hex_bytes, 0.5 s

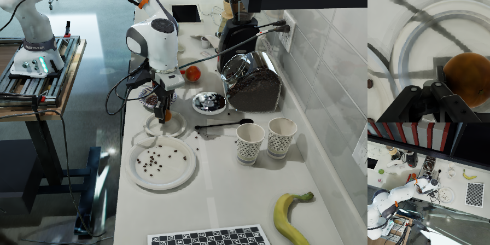R -64 765 946, -2 100 2, 30 -2 96, 47. Camera 808, 0 64 77, 100 0 0

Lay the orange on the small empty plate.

7FA7EF84B80780D7FBEB1
